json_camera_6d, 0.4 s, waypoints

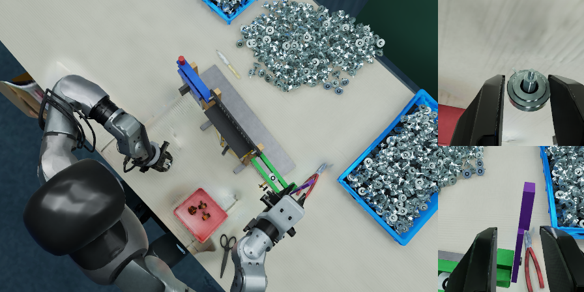R 165 100 754, 63 -58 51, 72 68 -12, 23. L -141 50 987, 37 30 88, 40 -91 14, 24. Camera 1013, 0 -16 -99
{"right": {"position": [0.165, 0.100, 0.754], "rotation": [0.278, -0.439, -0.854, 0.722, 0.683, -0.116], "gripper": 0.023}, "left": {"position": [-0.141, 0.050, 0.987], "rotation": [-0.840, -0.301, 0.452, 0.399, -0.906, 0.137], "gripper": 0.024}}

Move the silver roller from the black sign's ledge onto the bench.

{"right": {"position": [0.169, 0.102, 0.749], "rotation": [0.282, -0.422, -0.862, 0.710, 0.696, -0.108], "gripper": 0.024}, "left": {"position": [-0.140, 0.050, 0.998], "rotation": [-0.839, -0.301, 0.452, 0.397, -0.908, 0.132], "gripper": 0.000}}
